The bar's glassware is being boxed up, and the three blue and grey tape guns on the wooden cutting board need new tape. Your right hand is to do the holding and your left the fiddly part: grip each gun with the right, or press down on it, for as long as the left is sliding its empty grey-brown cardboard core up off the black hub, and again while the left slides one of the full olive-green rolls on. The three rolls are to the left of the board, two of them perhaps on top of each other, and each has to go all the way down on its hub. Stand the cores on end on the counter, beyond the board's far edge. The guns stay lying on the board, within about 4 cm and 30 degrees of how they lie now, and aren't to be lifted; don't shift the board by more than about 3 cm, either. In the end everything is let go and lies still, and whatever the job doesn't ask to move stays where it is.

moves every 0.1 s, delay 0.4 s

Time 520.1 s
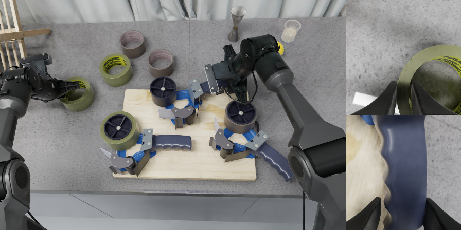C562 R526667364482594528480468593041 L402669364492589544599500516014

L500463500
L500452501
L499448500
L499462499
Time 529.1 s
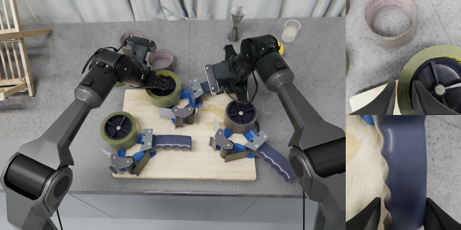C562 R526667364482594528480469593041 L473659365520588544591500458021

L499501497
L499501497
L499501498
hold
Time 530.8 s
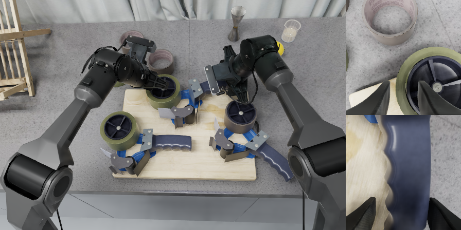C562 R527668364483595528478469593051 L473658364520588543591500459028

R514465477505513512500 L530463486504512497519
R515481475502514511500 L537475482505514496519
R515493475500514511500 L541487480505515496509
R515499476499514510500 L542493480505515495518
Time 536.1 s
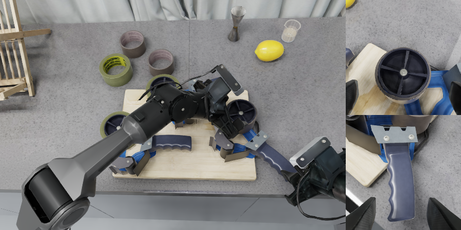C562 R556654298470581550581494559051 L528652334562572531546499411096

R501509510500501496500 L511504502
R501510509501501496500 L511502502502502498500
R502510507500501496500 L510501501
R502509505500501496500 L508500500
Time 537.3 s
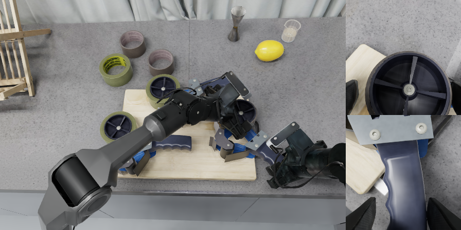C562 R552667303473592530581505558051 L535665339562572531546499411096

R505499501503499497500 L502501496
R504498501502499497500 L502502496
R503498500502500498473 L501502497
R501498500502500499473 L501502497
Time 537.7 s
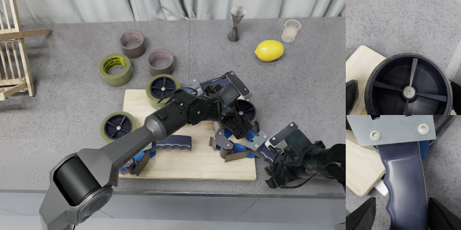C562 R552668303473592530582505558051 L536665339562572531546499411096

R500498501501500500483 L500502498
R501498501501500500483 L499502498
R501498501501500500483 L499502499
R501499500498500498490 L499502499
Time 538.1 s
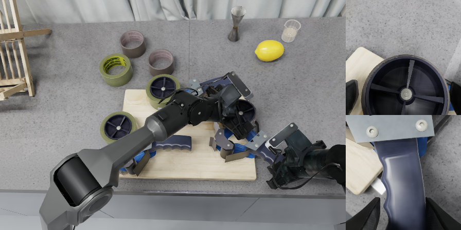C562 R552668303475592530581503558042 L536665339563571531545499411096

R501499499496500495490 L499502499
R502499499496500496490 L499502499
R502501499496500497490 L499502499
R502502500497499498490 L499502499
R502502500497499499490 L499502499
R502502500 L499502499
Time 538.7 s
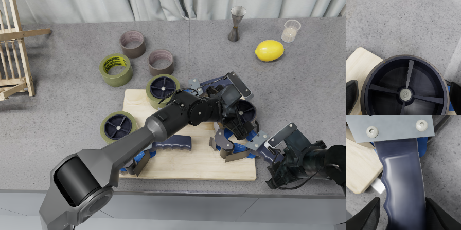C562 R552667303477592530582502558042 L536664339563571531545499411096

R502502500 L499502499
R502502500 L499502499
R502501500 L499502500
hold
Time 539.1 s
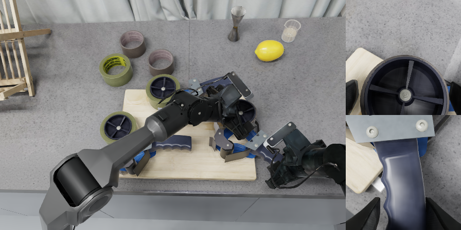C562 R552667303477593529582502558042 L536664339563571531545499411096

hold
hold
L499501499500500501494
L498501498500500501494
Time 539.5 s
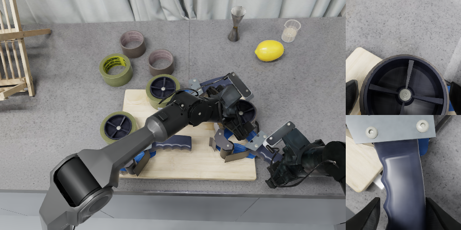C562 R552668303478594527581503558042 L536665339563571531545499411096

L498501499500500501479
L497501500500500501481
L498500500500500501491
L498500500500500500492
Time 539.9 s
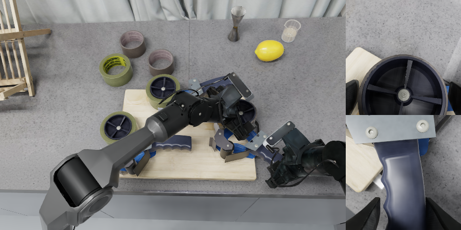C562 R552668303477594527581503559042 L537665338563571531545499411093

L498500500500500500492
L498501500500500501492
L499500501504500500490
L499498503508500500490
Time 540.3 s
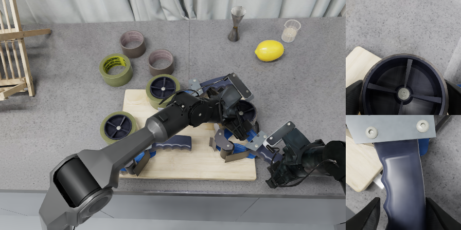C562 R552668303477594526581503559042 L536665338563572531545499411081

L500494502507500500490
L500492502504501501490
L499491501
L499487500
L500488500
L501488501
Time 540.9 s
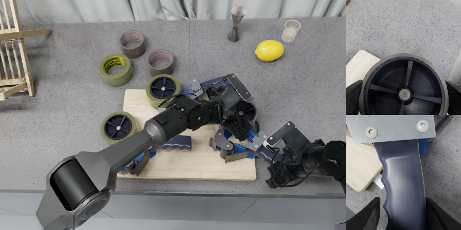C562 R552668303477594526581503559042 L536664338563569535546503411081

L501489502
L501489502
L501489502
L501489502
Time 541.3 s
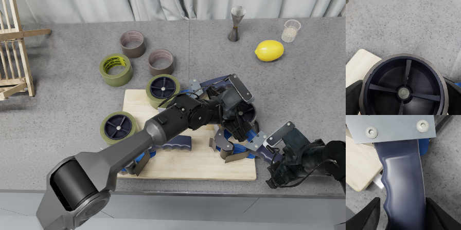C562 R552668303477594526580503559042 L536663338562571534544505410081

L501489502
L501490503
L501491503501498498490
L501492503501498498490
L501493503501499498490
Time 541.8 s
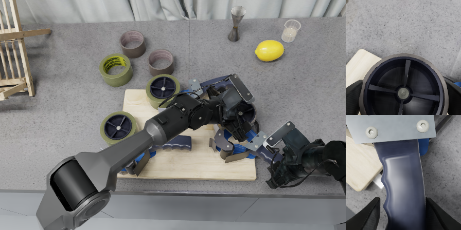C562 R552668303477594526580502560042 L536663338561571534544505410081

L501494502
L501495502
L501496501
L501496501
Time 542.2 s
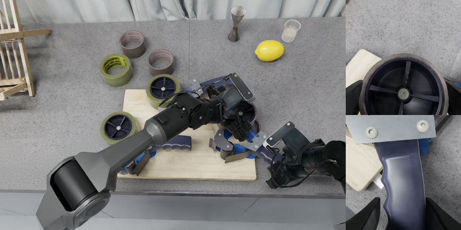C562 R552668303477594526580502560042 L536662338561571534544505411081

L501497501
L501497500
L501498500
hold
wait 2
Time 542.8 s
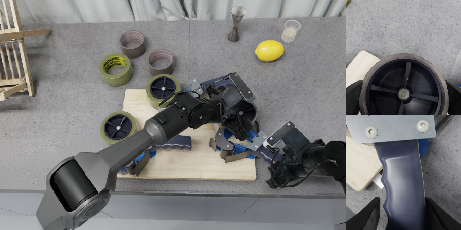C562 R552668303478594526581503559042 L536662338562571534544505411081

hold
L500487500
L500473500
L499456500
L498448500
L491464513500494500490
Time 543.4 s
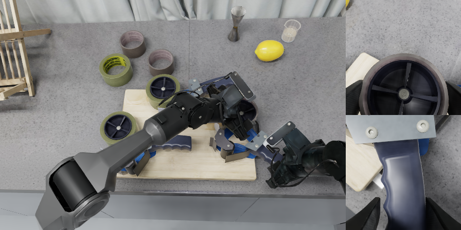C562 R552668303478594526581503559042 L536661338562570535544505411081

L485485528500489500490
L480504540499486500490
L479510545500485500490
L481512544500486500490
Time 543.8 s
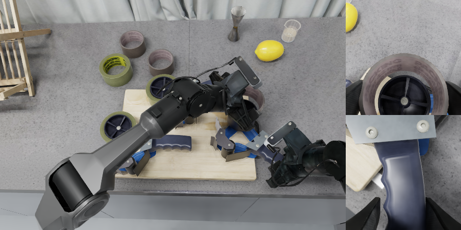C562 R553668303478594527582503558042 L537645338564568535544506410081

L483510545501486499490
L483507546502487497490
L483506546503487497490
L482505546503487497490
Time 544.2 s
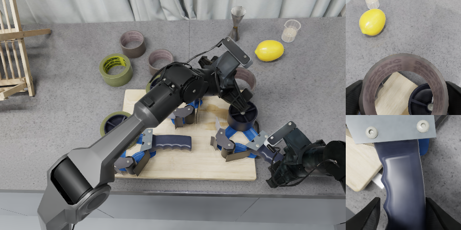C562 R553668303478594527582503558042 L532642349559567544555506417081

L482505546503486497490
L482504545504486497490
L481505545504486497490
L481505546504486497490
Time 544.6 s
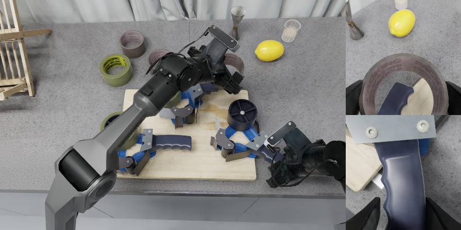C562 R553668303478594527581502558042 L527643363555565553566505425081

L481505545504486497490
L482515540502488499490
L482525535500489501490
L485525526500492502490
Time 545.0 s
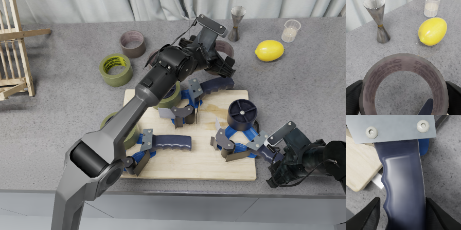C562 R553668303478594527581502558042 L522645375549562561575505434081

L486528523499493502490
L487529523499493502490
L488523520500494502490
L490525514499495503490
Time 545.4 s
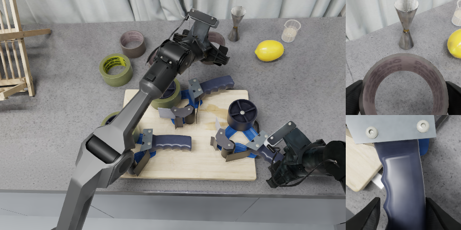C562 R553668303478594527581502558042 L517651389542560568584504445081

L491526510498496503490
L494520507499497503490
L494516505499498503490
L494507505500498502490
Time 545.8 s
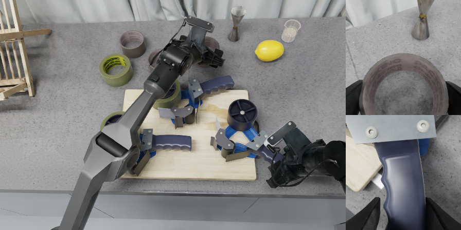C562 R553668303478594527581502558042 L515662395537563568586503450081

L495501504
L494500504
L494500503
L494500503501498502516
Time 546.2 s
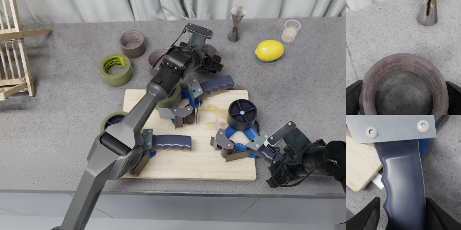C562 R553668303478594527581502558042 L514670395535567566587504451081

L494500503501498502516
L495500502501499502511
L496500501
L498500501
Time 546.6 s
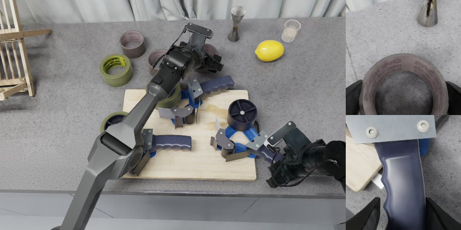C562 R553668303478594527581502558042 L514670396535566566587504451081

L500496501
L501493501
L498479496
L496465491502500499500
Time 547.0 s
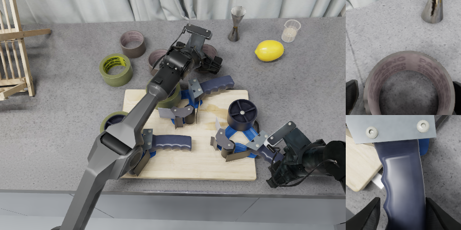C562 R553668303478594527581502558042 L513671396532567566588505452096

L487448490503498498500
L480437491505496496500
L470453492502495497493
L462472493499493498493
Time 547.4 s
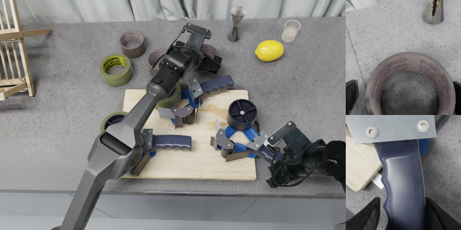C562 R553668303478594527581502558042 L512669396532567567588506452096

L460486494497493499500
L460496494496493500488
L459500493496494500489
L459503492495494500495
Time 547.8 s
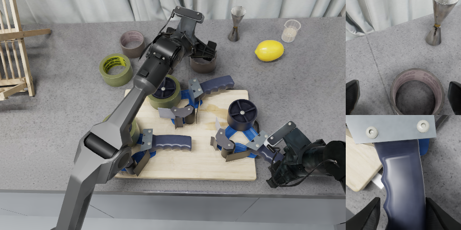C562 R553668303478594527581502558042 L505651393532563571590504456092

L473504495497496500500
L474506495496497499489
L470508493495496499489
L465509491494496500494
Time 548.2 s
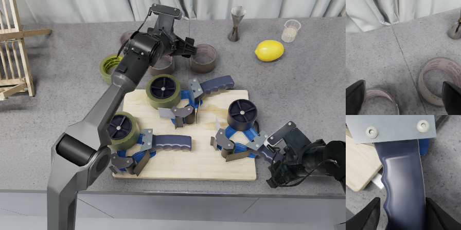C562 R553668303478594527581502558042 L491647391525566570593503464079

L474508495495497500500
L474508495495497500489
L470511493494496500489
L464514490492496501495
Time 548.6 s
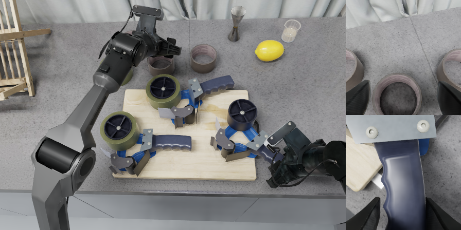C562 R553668303478594527581502558042 L479647389521569569595502469069

L474514493493497501500
L473515492492497501489
L469516491492496501489
L464517489491496501494
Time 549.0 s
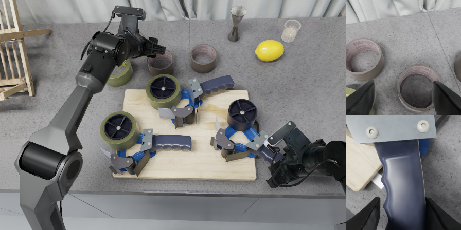C562 R553668303478594527581502558042 L470646388518570569596501474058

L474516492492497500500
L474518492492497500490
L471522491491496500490
L468524490490496500495
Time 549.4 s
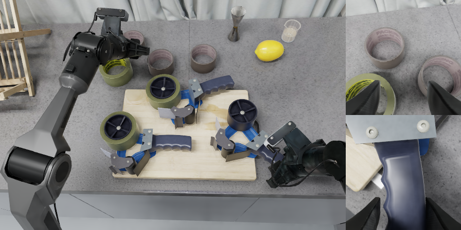C562 R553668303478594527581502558042 L457645386513573567598501480048

L475523492491497500500
L482525493492498500500
L486527494493499499500
L488528495493499499500
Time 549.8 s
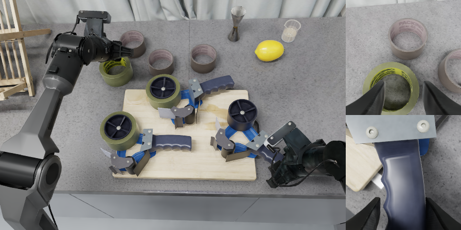C562 R553668303478594527581502558042 L447646384509576565599501485038

L489526497495499499500
L492523498495499499500
L495521499496499498500
L496520499496500498500
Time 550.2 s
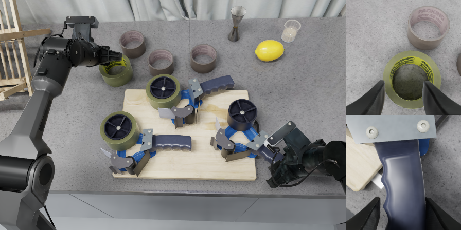C562 R553668303478594527581502558042 L438649381505579561599502489038

L496520499496500498500
L497520499495500499500
L497520499495500499500
L499519499495500499500
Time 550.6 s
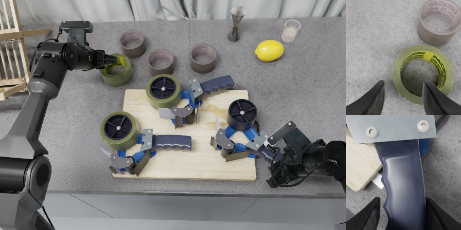C562 R553668303478594527581502558042 L434652381504580560600502492038

L501519499495500499500
L502517500496501498500
L503517500496501498500
L503516500496501499500
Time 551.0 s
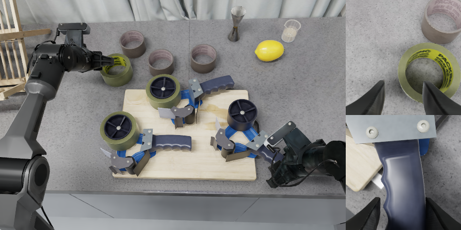C562 R553668303478594527581502558042 L431653380503580560600501493038

L503516500496501499500
L503515500496500499500
L503513500497500499500
L502510500
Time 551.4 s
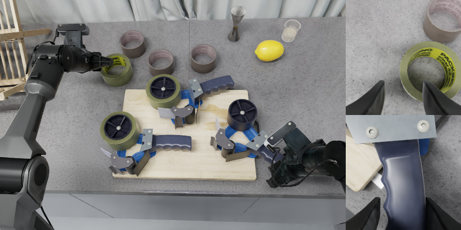C562 R553668303478594527581502558042 L431654380503580560600501493038

L501505500
hold
hold
hold
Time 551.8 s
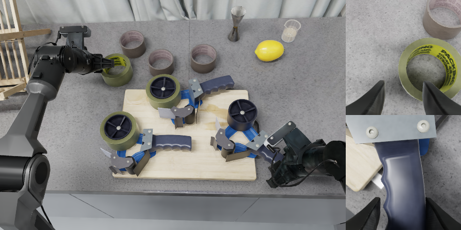C562 R553668303478594527581502558042 L431657380504581558600500493038

hold
L499510509
L499520518
L499526523
L500524523
L500516518
